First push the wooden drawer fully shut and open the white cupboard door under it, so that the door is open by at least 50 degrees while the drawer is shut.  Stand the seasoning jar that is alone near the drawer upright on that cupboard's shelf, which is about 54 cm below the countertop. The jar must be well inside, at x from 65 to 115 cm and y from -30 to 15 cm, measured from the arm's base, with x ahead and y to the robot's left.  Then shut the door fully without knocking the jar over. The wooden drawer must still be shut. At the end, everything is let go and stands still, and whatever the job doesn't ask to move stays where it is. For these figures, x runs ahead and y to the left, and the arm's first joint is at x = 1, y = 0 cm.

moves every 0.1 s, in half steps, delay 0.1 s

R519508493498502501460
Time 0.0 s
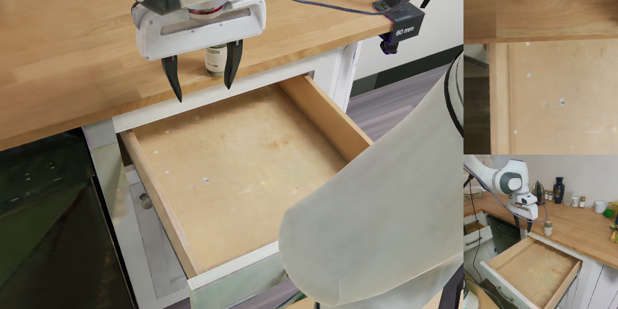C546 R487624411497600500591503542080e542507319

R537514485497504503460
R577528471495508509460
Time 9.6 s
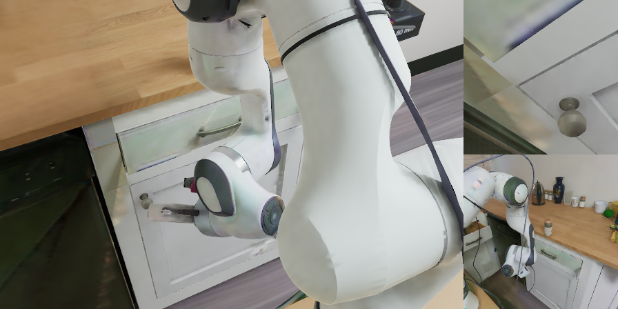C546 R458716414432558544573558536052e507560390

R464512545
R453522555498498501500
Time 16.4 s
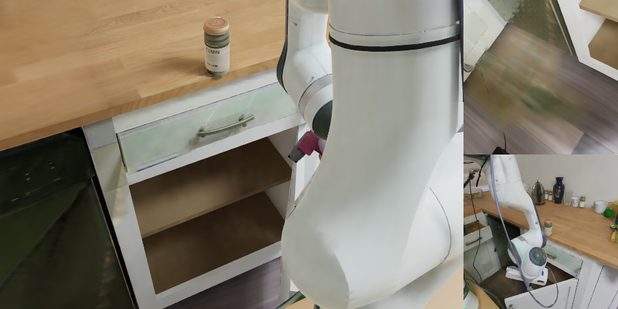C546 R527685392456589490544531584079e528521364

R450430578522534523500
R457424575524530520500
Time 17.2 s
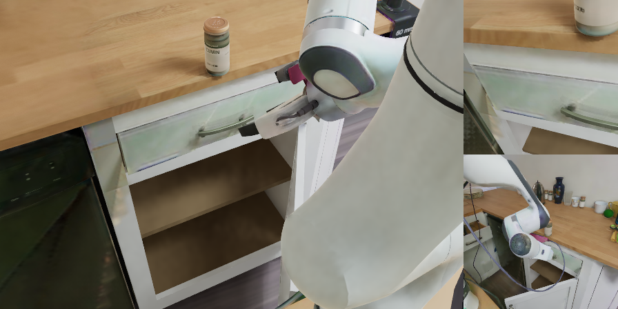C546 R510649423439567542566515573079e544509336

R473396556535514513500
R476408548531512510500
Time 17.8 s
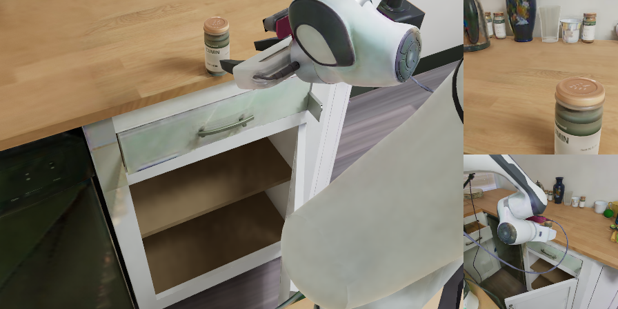C546 R503623436439545565573501568079e551508321

R500494504
hold
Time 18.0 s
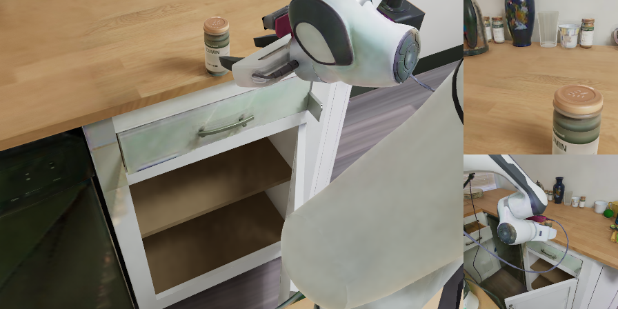C546 R503622437439543566574501568079e551508321

hold
R491502515
R482504528499502498500
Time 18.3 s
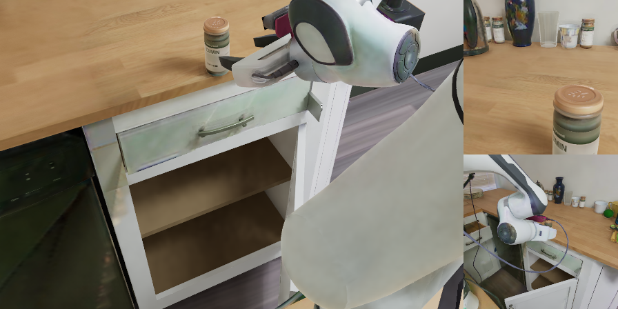C546 R503622437439543566574501568079e551508322

R461510553
R448512568499504498500
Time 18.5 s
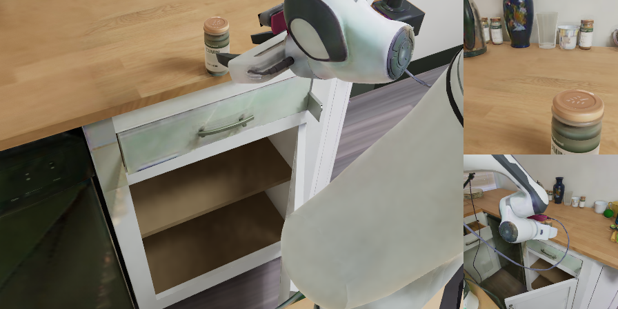C546 R500622440440544567574500567079e548508325

R452508564
R464504550
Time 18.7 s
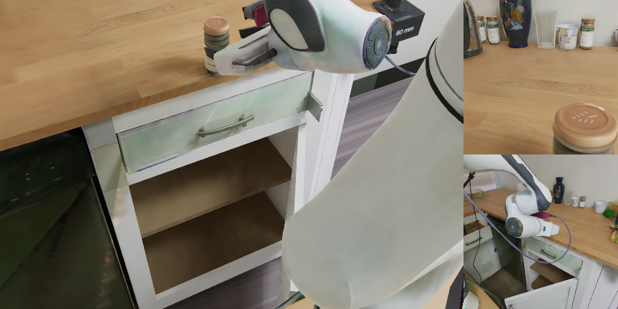C546 R494623447440544567575500566079e544508332

R480500529
R485500520
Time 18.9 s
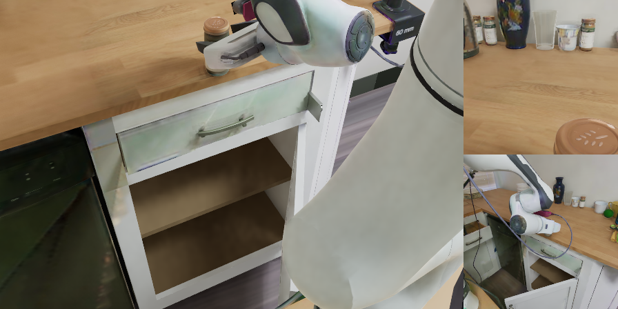C546 R491623451441544567575500566079e541508336

R493504508497500499460
R498502505499500498460
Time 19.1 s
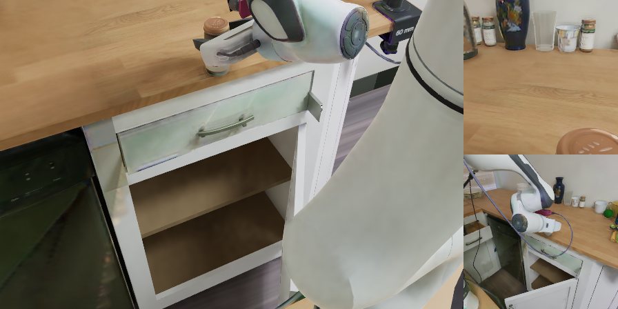C546 R490623453441544567575500566072e540509337

R502500504500500500473
R499500503500500500490
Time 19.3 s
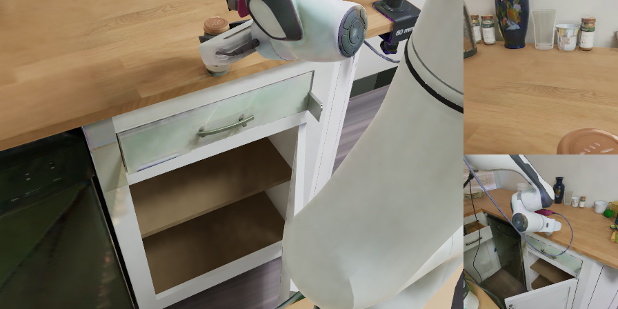C546 R490623453441545567575500566048e539509337

R499500503500500500490
R499500503500500500490
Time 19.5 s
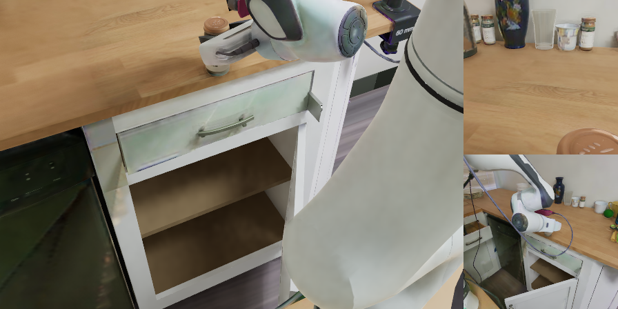C546 R490623453441545567575500566049e539509337

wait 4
R501490497
R505478491
R516472459500494500490
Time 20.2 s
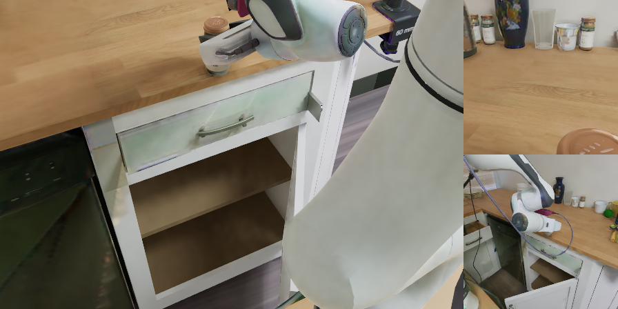C546 R490623453441545567575500566049e540509336

R526476428497490499490
R533502410495488498490
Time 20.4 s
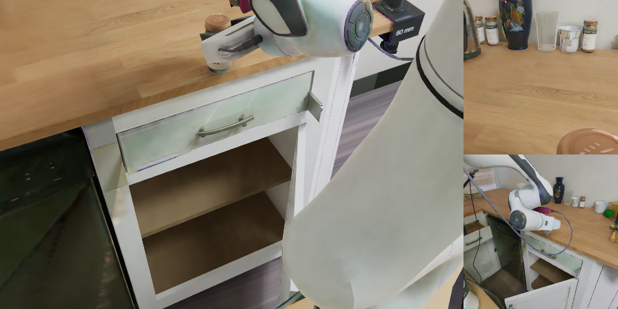C546 R492620448440546566574500568049e543508332

R529520414497488497490
R516554431497490499490
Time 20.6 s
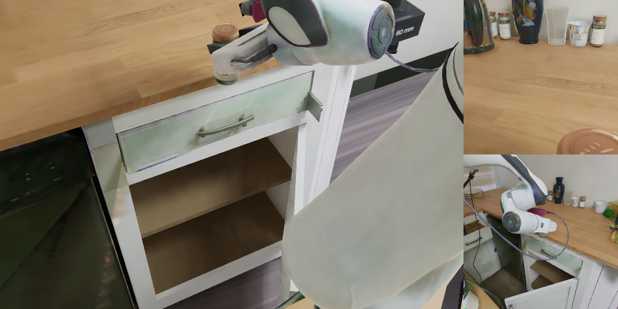C546 R495621439438548563571500570049e548507325

R511574442498492501490
R502600466500498500490
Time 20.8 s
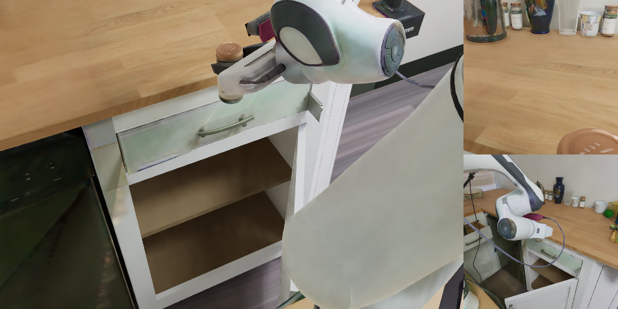C546 R496627432436549560569500573049e548508324

R493612481
R486622493502504499490
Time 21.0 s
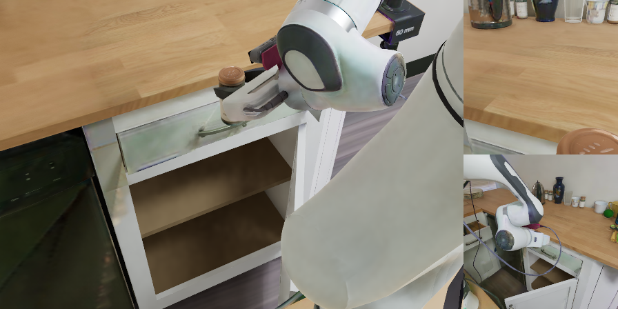C546 R497638428436549559568501573049e544508331

R488624492
R487620495502504499490
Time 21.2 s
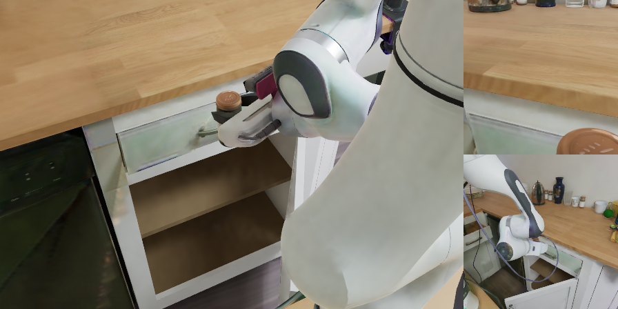C546 R495651427437550560569500572049e537511345

R485620491500504500490
R486622493
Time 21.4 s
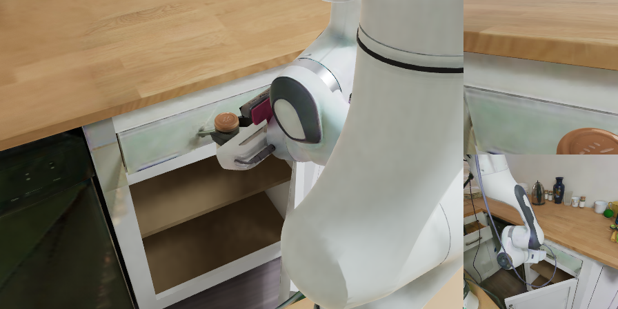C546 R494664425438550560570500572049e529517358

R486622493501504502490
R483620497
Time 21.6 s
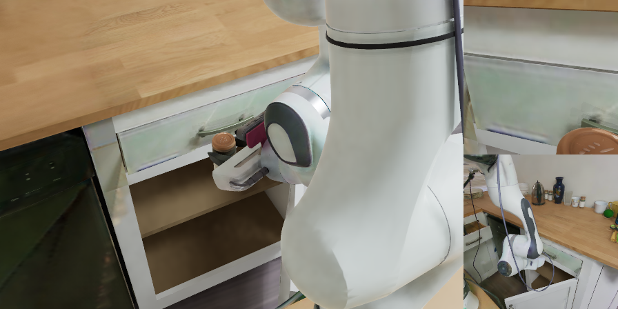C546 R493677424438550561571501571049e521526369

R476616496502504499490
R464610503
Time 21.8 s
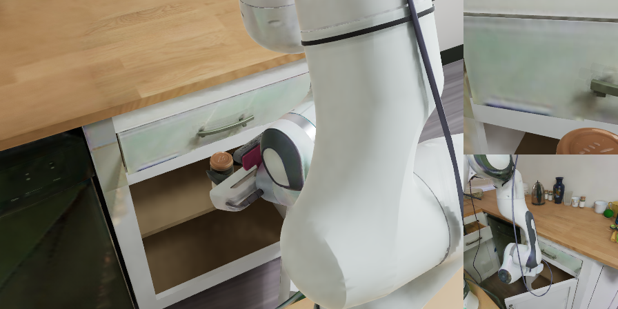C546 R491689423439550562571501570049e515538379

R455608508499500498490e479602558
R441604514e488598550
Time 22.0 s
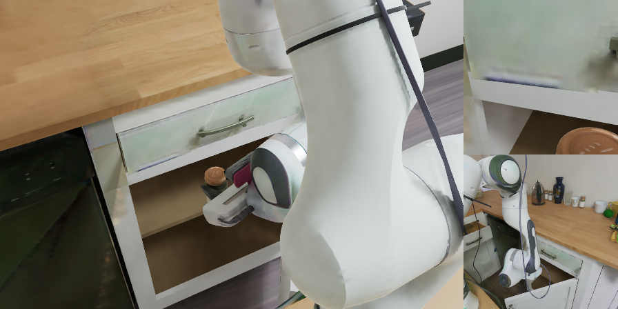C546 R487701423440551562572500570049e510549385

R435600521499498498490
R431598523499496498490
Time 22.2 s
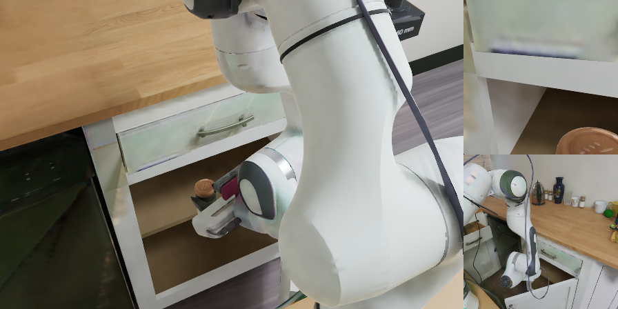C546 R481712424439551561571501570049e508559390

R424600517e489596523
R432594529e505594524
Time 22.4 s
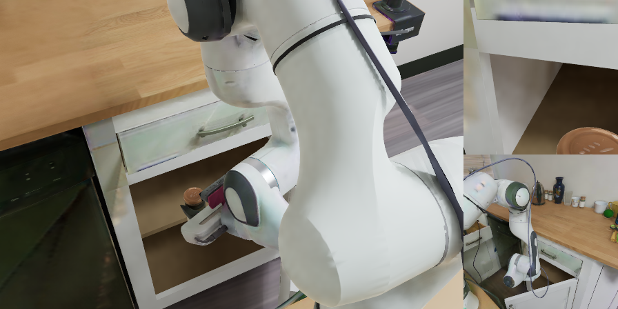C546 R473722426438552559570501572049e506569392

R447588542
R466578560503504501490
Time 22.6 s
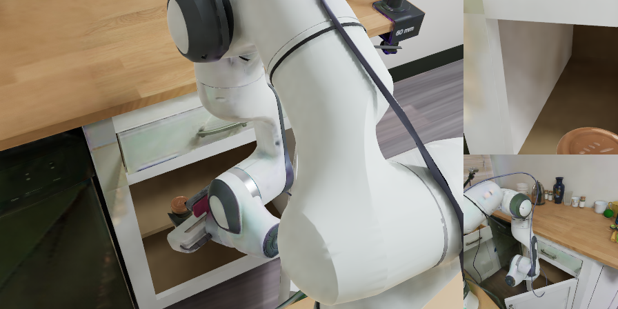C546 R466731429439552559570501572049e506578394

R465570562503506501490e524584513
R474562573503510503490e538582515
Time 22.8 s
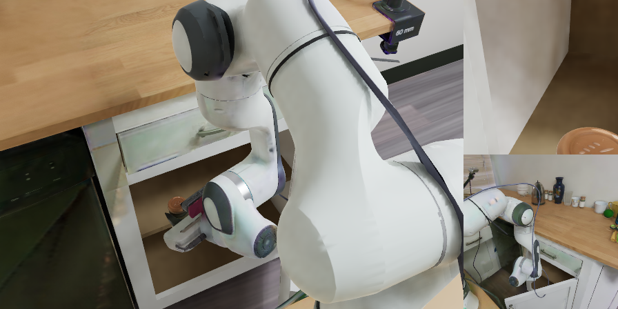C546 R462739434439551561571500571049e507587395

R492554587504514505490
R501546592506512504490
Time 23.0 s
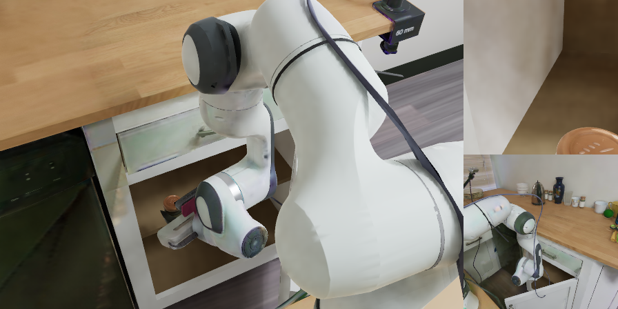C546 R460745442441550564574501567049e510595396

R487542577503508503490e530574497
R483534574503508503490e534568497
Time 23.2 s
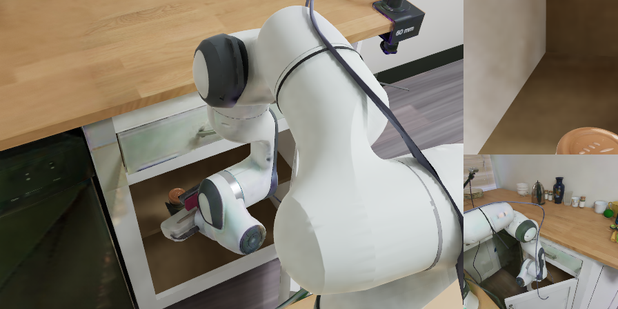C546 R460750451443547567577500564049e513602396

R498530580503510503490
R506524570503508503490
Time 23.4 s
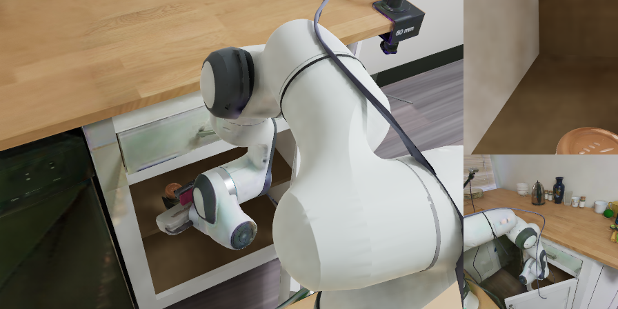C546 R459753459446546570579500561049e515609396

R490518555503504501490
R486510537e521538493
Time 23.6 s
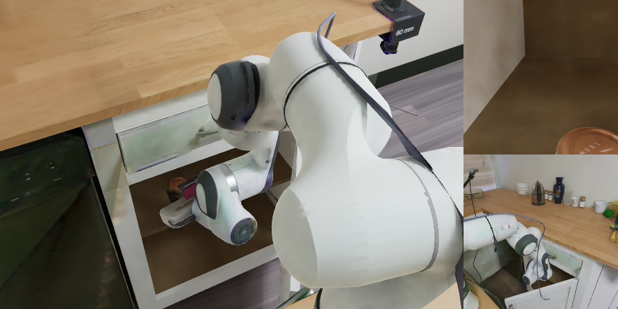C546 R460755465447545572581500559049e517614395

R499508527501502502490e532532498
R509504514
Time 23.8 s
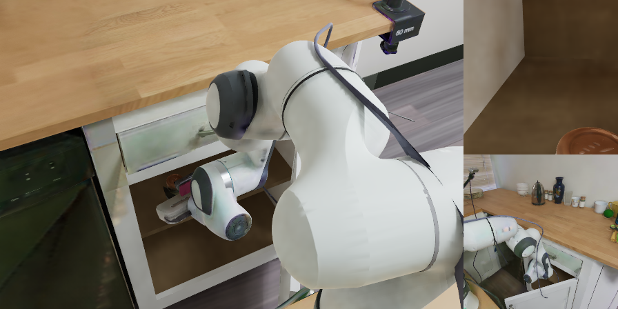C546 R458756469447545572581500559049e518618394

R507502506
R490498498
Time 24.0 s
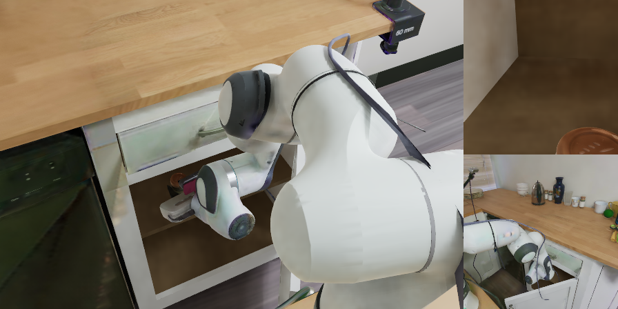C546 R460757470448544573582501558049e521619394

R492496502
R503498503
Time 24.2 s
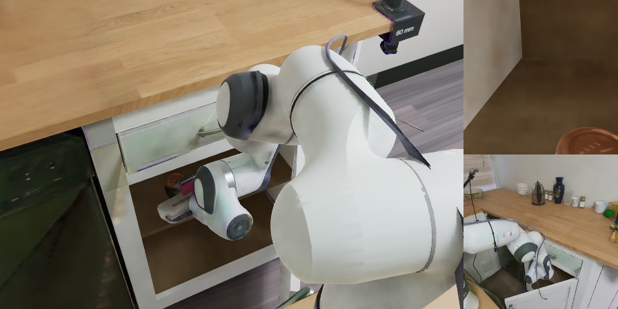C546 R458757470447544573581501559049e520620394

R503498503
hold
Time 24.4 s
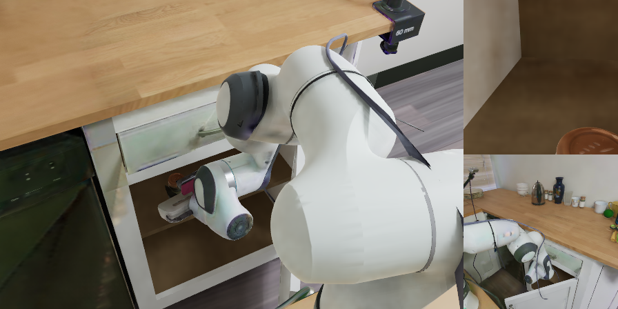C546 R459757470447544573581501558049e520620394

R500504500
R500510500
R501510502
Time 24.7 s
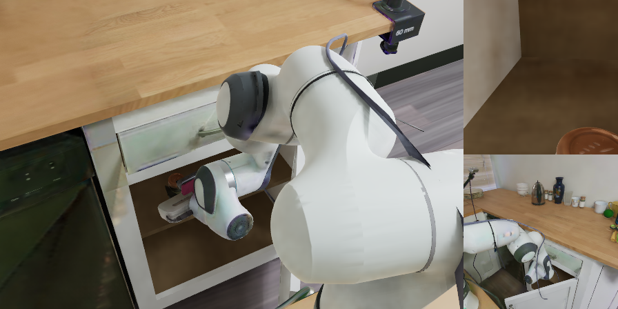C546 R459757470447544573581501558049e520620394

R499510503
R499510503e513518494
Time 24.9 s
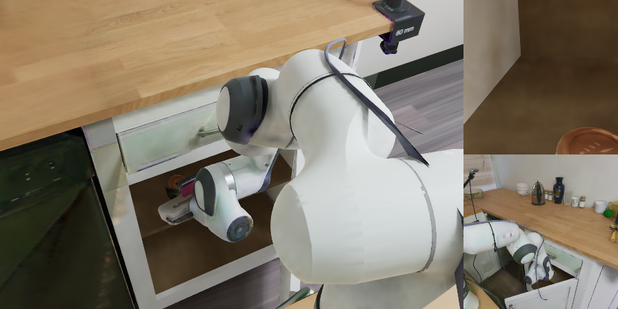C546 R459758470448544573581501558049e520621393

R499508503e514516498
R503512501
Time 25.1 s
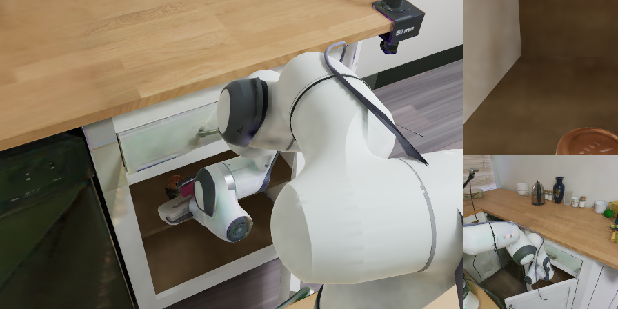C546 R458759470447544573581501558049e521623393

R505518497
R505516496
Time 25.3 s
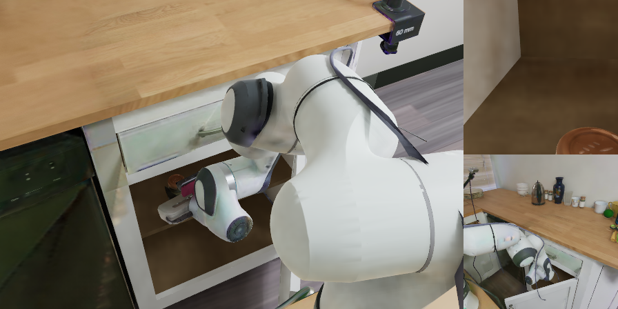C546 R458759471447543573581501558049e522624392

R500500500500500500490
R500500500
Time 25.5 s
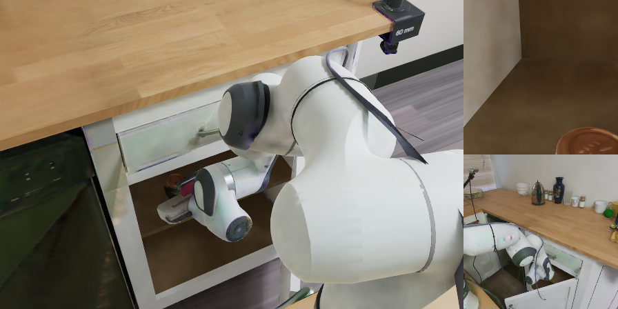C546 R457759471447543573581501558049e521624392

hold
hold
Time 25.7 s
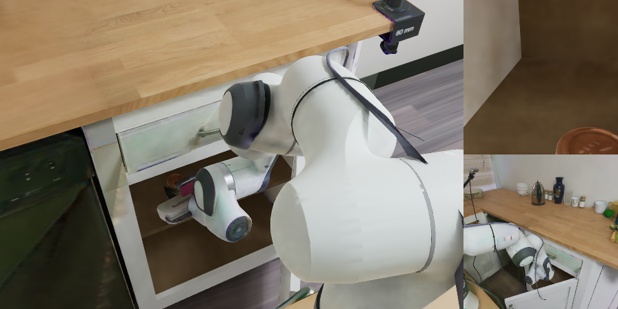C546 R457759471447543573581501558049e521624392

hold
R500500500500500500532
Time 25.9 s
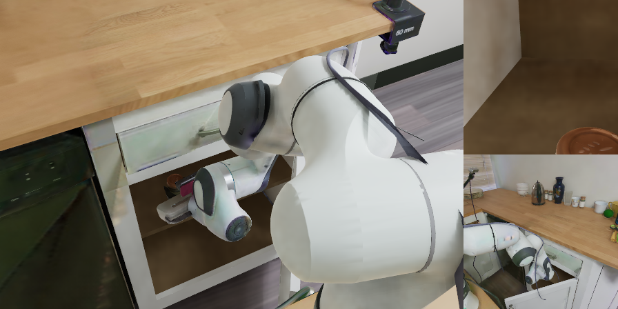C546 R457759471447543573581501558049e521624392

R500500500500500500532
R500500500500500500522
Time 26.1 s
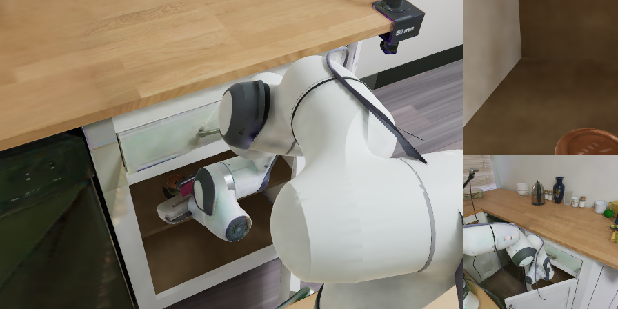C546 R457759471447543573581501558067e521624392

hold
hold
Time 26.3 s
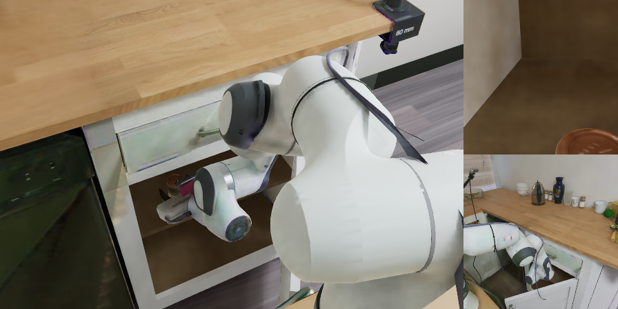C546 R457759471447543573581501558079e521624392

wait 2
R508496490499498498500
R514490478498496496500
